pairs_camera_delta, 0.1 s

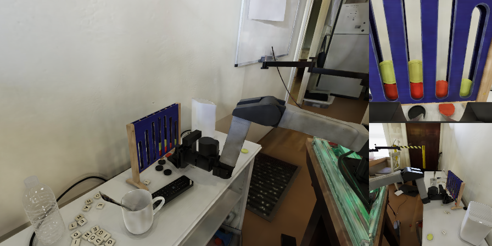R -55 149 839, -80 -22 56, 60 -33 73, 27. Camera 504, 0 -91 -41

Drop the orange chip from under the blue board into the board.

position x=+3 y=+2 z=+4 rotation rx=-0.3 ry=+0.0 rz=-0.7 grip=-1
